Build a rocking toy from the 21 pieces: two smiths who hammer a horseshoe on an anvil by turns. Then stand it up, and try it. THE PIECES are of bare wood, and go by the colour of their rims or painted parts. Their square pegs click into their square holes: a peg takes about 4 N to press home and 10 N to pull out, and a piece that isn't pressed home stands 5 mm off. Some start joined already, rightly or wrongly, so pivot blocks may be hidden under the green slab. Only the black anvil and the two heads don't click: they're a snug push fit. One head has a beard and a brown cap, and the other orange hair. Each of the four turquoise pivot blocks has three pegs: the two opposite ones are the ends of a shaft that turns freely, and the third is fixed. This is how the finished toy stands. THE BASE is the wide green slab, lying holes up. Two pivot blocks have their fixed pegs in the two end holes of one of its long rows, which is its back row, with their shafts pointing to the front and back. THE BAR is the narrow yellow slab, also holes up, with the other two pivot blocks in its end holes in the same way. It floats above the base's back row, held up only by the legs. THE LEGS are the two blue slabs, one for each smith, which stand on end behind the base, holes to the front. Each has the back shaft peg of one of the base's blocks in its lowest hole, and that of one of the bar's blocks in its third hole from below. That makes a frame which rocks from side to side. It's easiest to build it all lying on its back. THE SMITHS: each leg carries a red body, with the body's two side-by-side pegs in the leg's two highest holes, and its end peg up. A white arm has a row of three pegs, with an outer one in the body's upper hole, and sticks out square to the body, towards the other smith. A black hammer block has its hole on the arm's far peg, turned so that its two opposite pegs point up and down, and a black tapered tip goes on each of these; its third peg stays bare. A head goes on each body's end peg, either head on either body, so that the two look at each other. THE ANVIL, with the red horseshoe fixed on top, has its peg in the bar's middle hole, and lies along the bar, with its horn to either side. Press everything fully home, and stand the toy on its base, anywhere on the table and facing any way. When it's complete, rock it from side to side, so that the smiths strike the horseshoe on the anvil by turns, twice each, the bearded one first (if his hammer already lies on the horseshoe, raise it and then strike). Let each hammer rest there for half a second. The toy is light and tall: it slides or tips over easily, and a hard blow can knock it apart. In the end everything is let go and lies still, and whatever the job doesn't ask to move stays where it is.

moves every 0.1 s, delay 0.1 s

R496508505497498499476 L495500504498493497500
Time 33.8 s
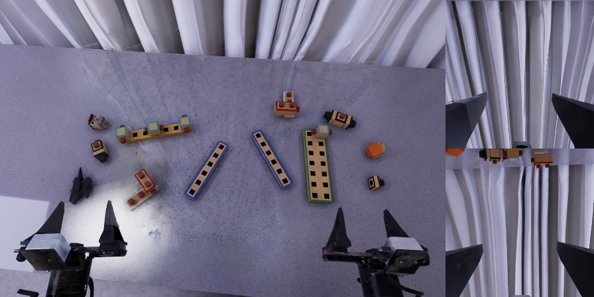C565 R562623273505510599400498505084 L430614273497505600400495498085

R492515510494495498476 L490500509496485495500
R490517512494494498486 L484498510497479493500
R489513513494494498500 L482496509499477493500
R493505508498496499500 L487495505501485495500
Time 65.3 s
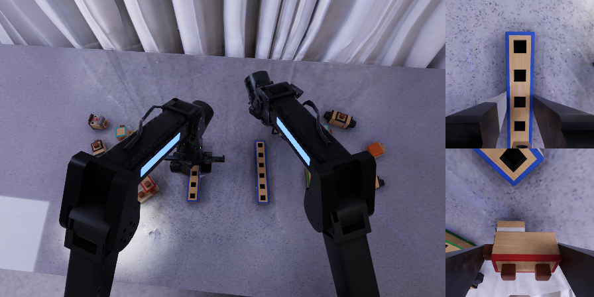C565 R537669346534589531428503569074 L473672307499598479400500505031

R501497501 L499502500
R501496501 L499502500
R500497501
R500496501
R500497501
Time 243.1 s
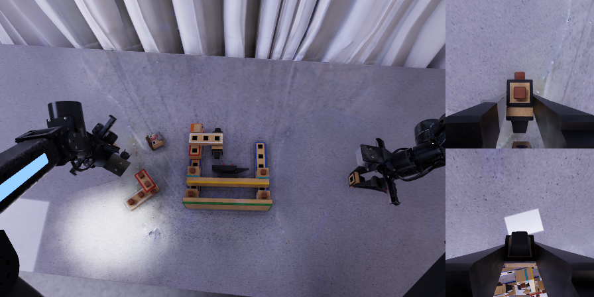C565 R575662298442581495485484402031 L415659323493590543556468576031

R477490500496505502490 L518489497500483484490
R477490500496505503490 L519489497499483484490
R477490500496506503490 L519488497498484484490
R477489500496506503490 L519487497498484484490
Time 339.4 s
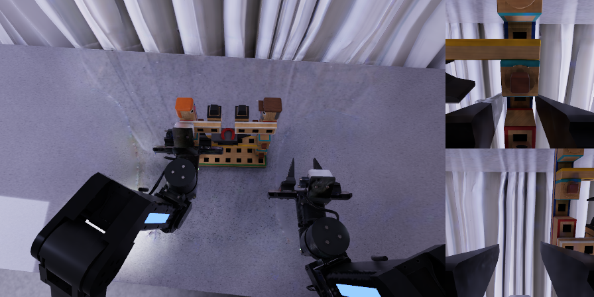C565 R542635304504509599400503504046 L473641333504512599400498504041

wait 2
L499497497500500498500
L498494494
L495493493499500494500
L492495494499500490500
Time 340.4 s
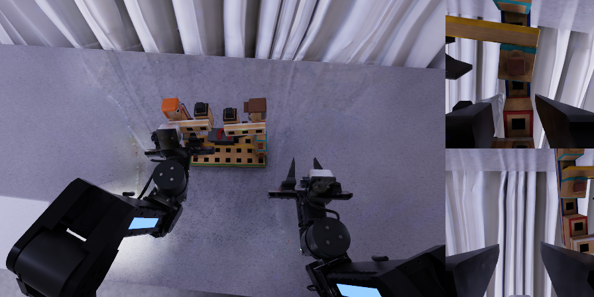C565 R542635304504509600400502504046 L466640331503513599401514501041

L497500500501501491500
L499499500501502490500
L500500500501503492500
L498501500501501494500
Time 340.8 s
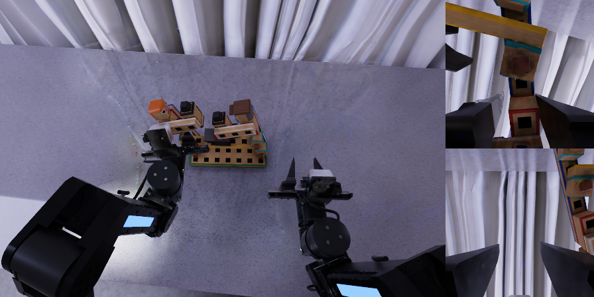C565 R542635304504509600400502504046 L465639331506513599403524502041

L497502499500500494500
L498503499500500496500
L499502500
hold
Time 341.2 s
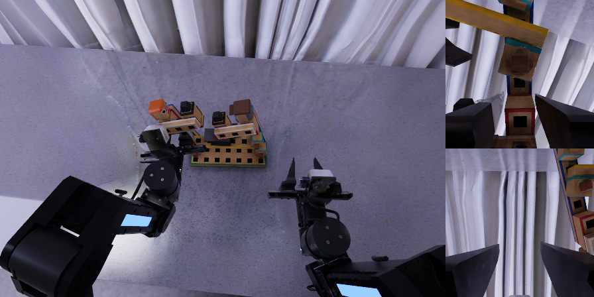C565 R542635304504509600400502504046 L464639331506512599404528502041

hold
L500502499
L500502499
hold
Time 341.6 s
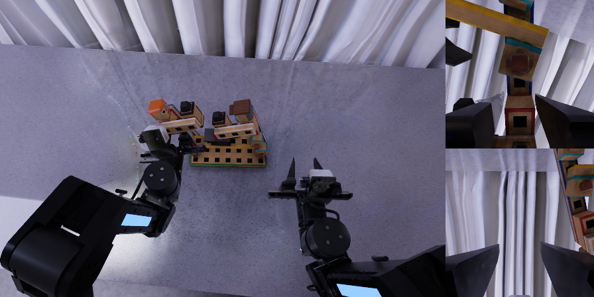C565 R542635304504509600400502504046 L464640331506512599404528502041

hold
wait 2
L505499500500500505500
L510498500500500509500
L516497500499500516500
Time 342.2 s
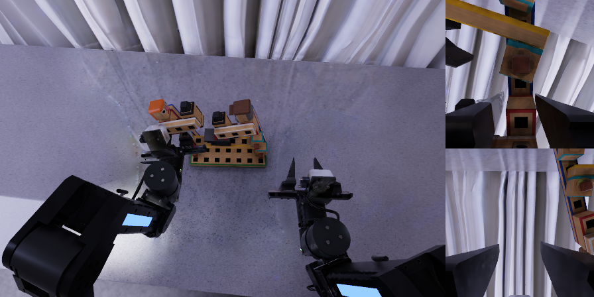C565 R542635304504509600400502504046 L465639331506512599403525503041

L519497500499500521500
L521497500499502520500
L520498499500503516500
L515499499500502514500
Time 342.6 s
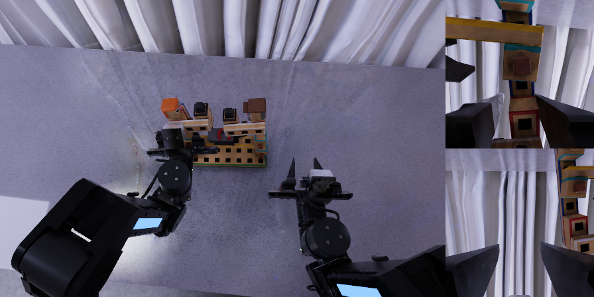C565 R542635304504509600400502504046 L472638331503512599400503503041

L512500500499500514500
L511502500499499515500
L511503500499499515500
L509504499499499513500
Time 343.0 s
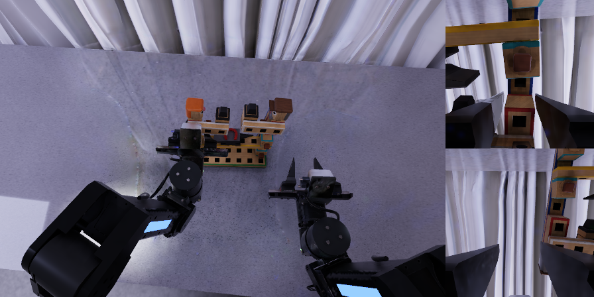C565 R542635304504509600400502504046 L478638331504512599401487505041

L503502500500498509500
L500501501500497508500
L500501501500497509500
L501502501500496509500
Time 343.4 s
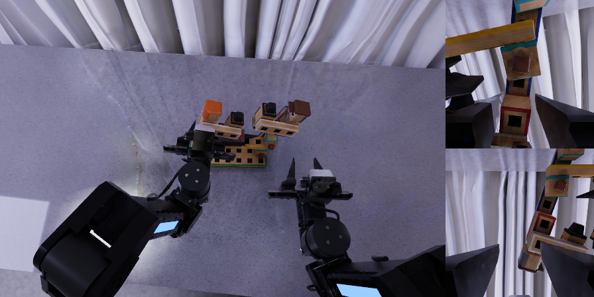C565 R542635304504509600400502504046 L481639330503512599403476506041

L500502500500497507500
L502502499500499506500
L502502500500499505500
L502500500500499503500
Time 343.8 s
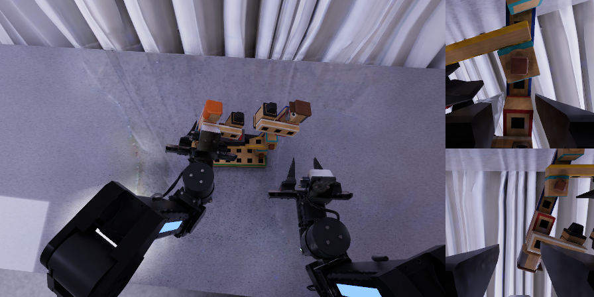C565 R542635304504509600400502504046 L482640330501512599405469504041

hold
hold
hold
hold
hold
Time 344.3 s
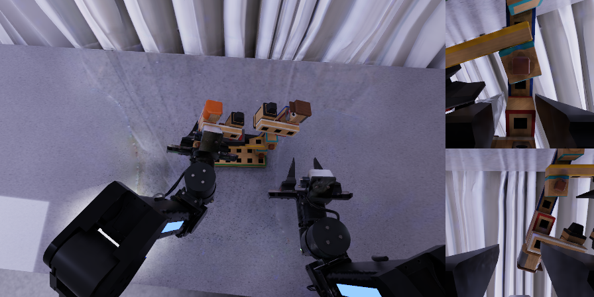C565 R542635304504509600400502504046 L482640330500512599405468504041

hold
hold
L496498500500500495500
L491497500500500491500
L485496501500501484500
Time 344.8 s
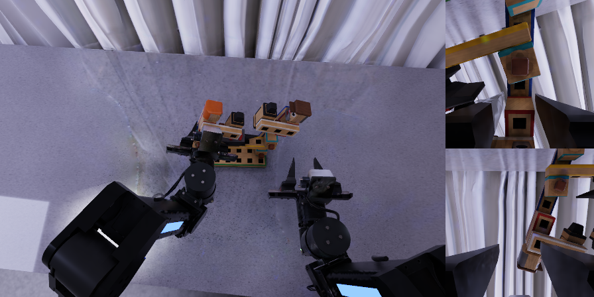C565 R542635304504509600400502504046 L481640330500513599404471504041

L481496501500501479500
L479496501501498480500
L481497501501497483500
L486498501501499486500
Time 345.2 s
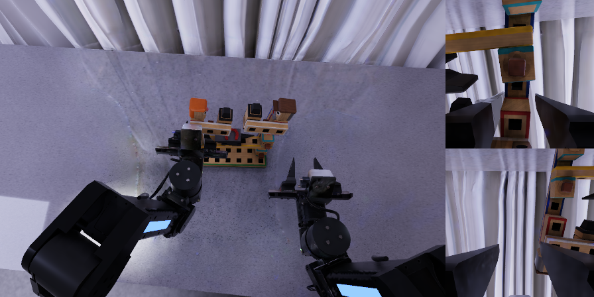C565 R542635304504509600400502504046 L475639331503514599400493504041

L488498500501500486500
L487498500501500485500
L488498500501500485500
L490498501501501487500
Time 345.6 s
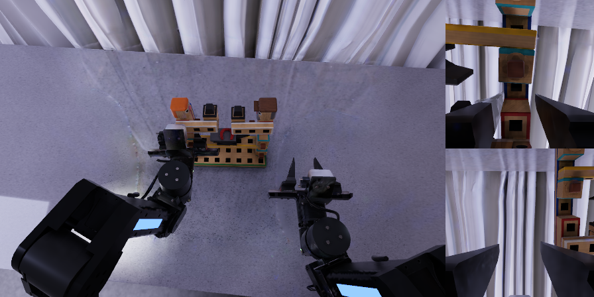C565 R542635304504509600400502504046 L469640331503513599400509502041

L494498500501501490500
L498498500501502491500
L500496500502503491500
L499498500502503490500
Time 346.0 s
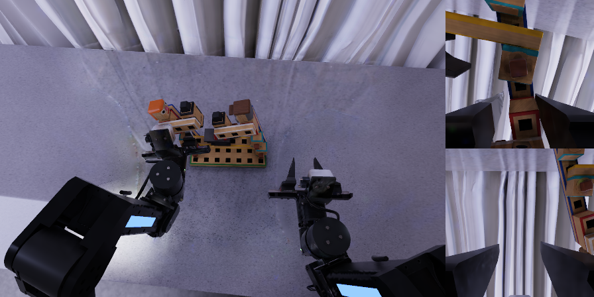C565 R542635304504509600400502504046 L465640331503514599402520500041

L499498500501503493500
L498499500501501495500
L498501500500501495500
L498500500500501496500
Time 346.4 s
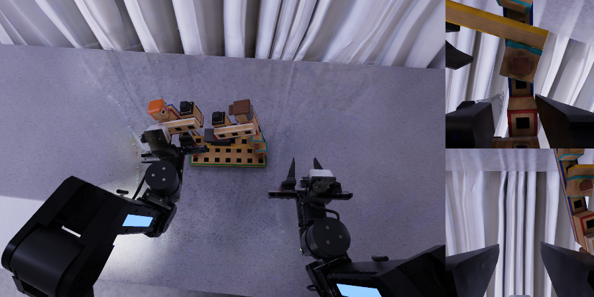C565 R542635304504509600400502504046 L464640331506512599404527502041

hold
hold
hold
hold
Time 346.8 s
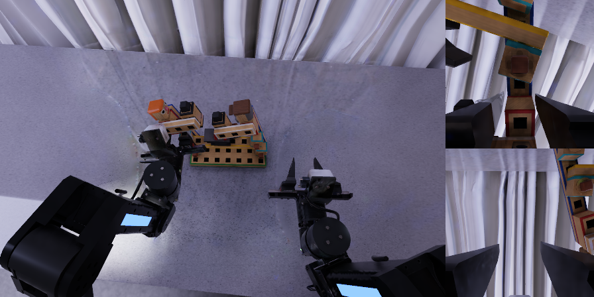C565 R542635304504509600400502504046 L464640331506513599404528502041

hold
hold
hold
L505499500501500505500
L509498500501500510500
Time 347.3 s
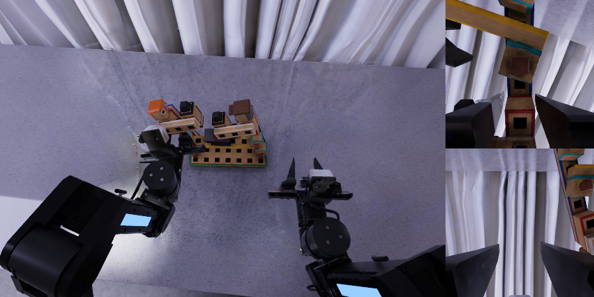C565 R542635304504509600400502504046 L464640331507512599404528503041

L516497500500500517500
L520498500499500521500
L522498499499501519500
L520499499499502516500
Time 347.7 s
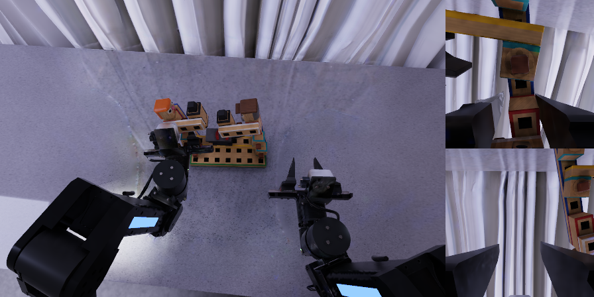C565 R542635304504509600400502504046 L470638331502512599400508501041

L514501499499501514500
L512502500499501514500
L511504500499500515500
L511505500499499515500
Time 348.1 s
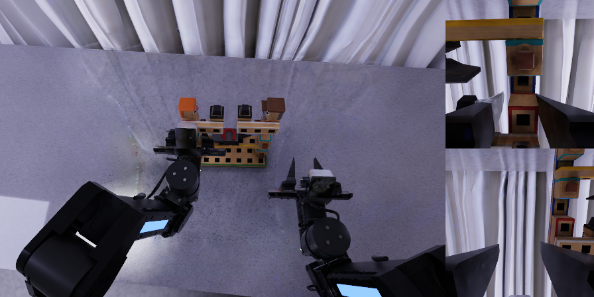C565 R542635304504509600400502504046 L476637331504512599400492505041

L509506499499499514500
L506505499499499510500
L501504500499497509500
L500504500500496509500
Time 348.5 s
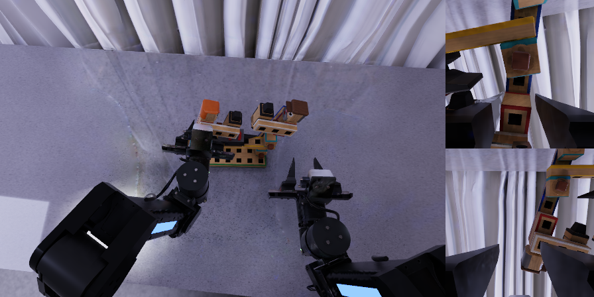C565 R542635304504509600400502504046 L481638330504512599403479506041

L502505500500497509500
L499504501500497507500
L501503500499499505500
L503503500499499505500
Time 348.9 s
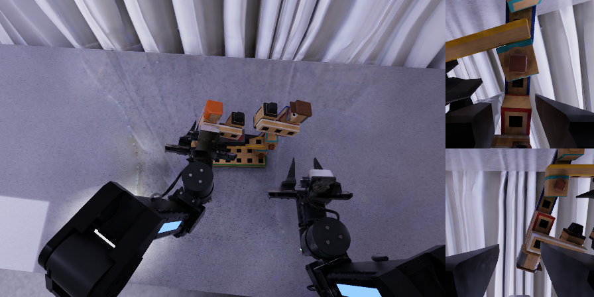C565 R542635304504509600400502504046 L482639331501512599404471504041

L503503500499499504500
L501503500
L499504500
L499504500
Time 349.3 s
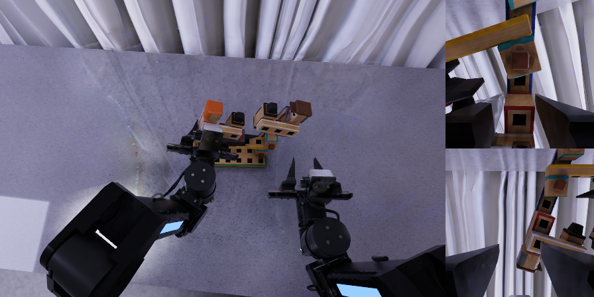C565 R542635304504509600400502504046 L483639331500512599405469504041

L499504500
L500503500
hold
hold
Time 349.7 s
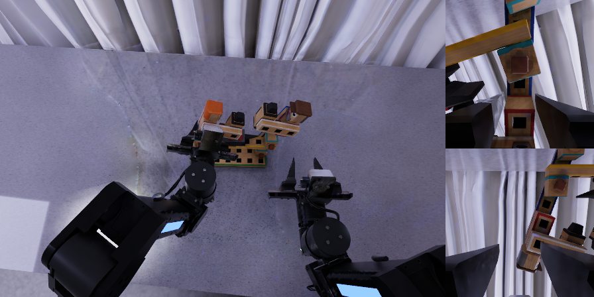C565 R542635304504509600400502504046 L483640331500512599405468504041

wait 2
L500500500500500500508
L500500500500500500508
L500500497500500500505
L500500494
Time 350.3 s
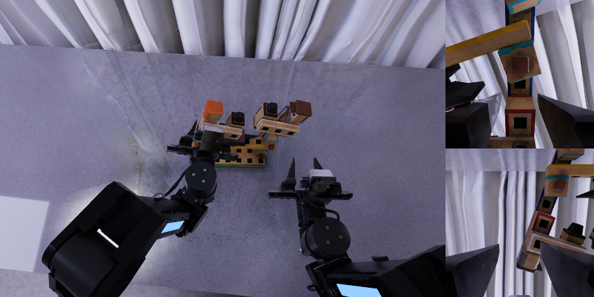C565 R542635304504509600400502504046 L483640330500513599405468504047

L500499490
L500495489
L501492488
L501492486
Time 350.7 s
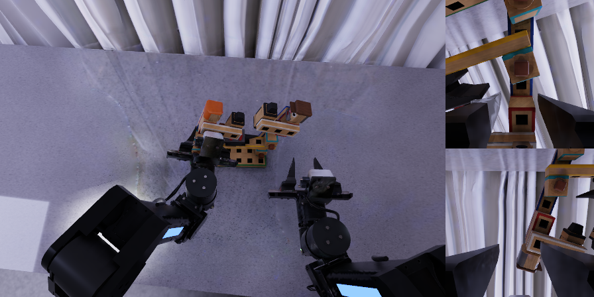C565 R542635304504509600400502504046 L483641326499514599406466504048

L501493484
L500493483
L500492481
L500492479
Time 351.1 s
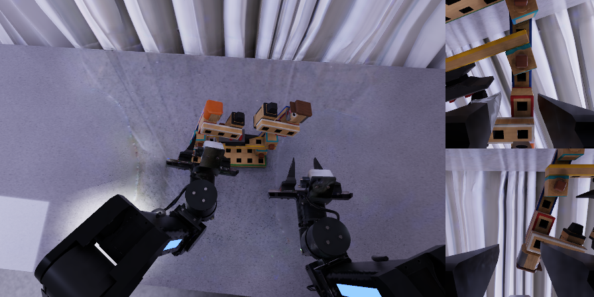C565 R542635304504509600400502504046 L483640319500514599406466504048

L501491473
L501491469
L486489475502500498500
L472487483502500498500
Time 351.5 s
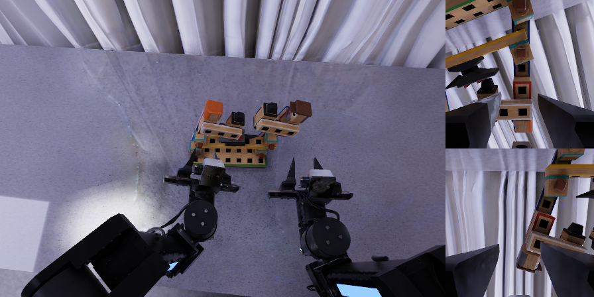C565 R542635304504509600400502504046 L481639308500514599406465505048

L468486489502500498500
L482489493502501498500
L487491494
L487492494
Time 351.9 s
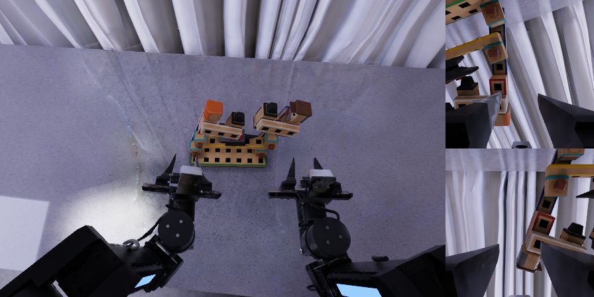C565 R542635304504509600400502504046 L471636305499513599406466504048

L485491495
L488492496
L491493496
L494493497
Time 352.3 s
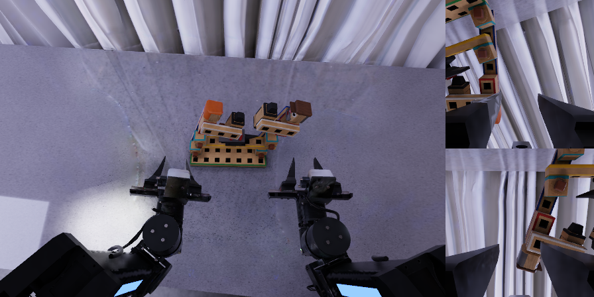C565 R542635304504509600400502504046 L465635303498513599406466503048

L494493497
L494494497
L494495497
L495494498
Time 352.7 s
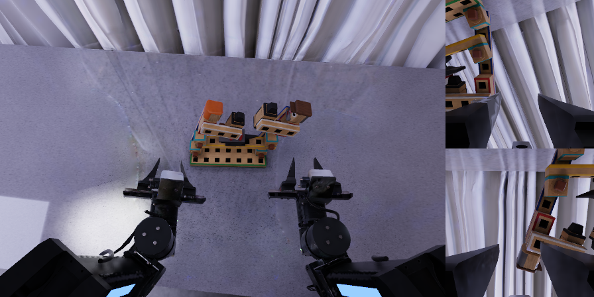C565 R542635304504509600400502504046 L463634302499513599406466503048

L497494499
L499495500
L500496500
L501496500
